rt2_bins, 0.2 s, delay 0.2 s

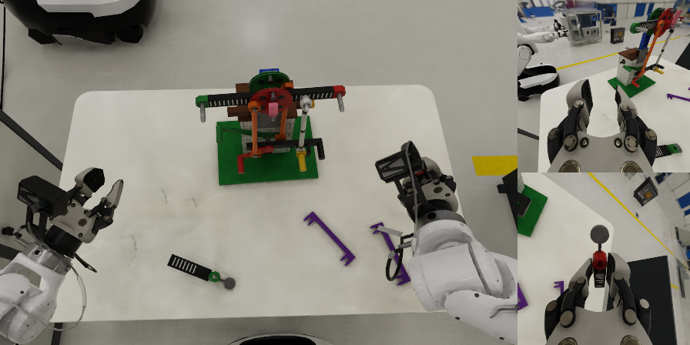R 451 -263 242, 86 -16 -48, 15 -83 54, 23. L 459 307 261, 86 -51 -4, -51 -86 0, 40. Camera 186 53 897, 39 -2 -92, -6 -100 0

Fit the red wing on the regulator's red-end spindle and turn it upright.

0 131 146 137 149 110 124 255 128 128 128 128 128 128 173
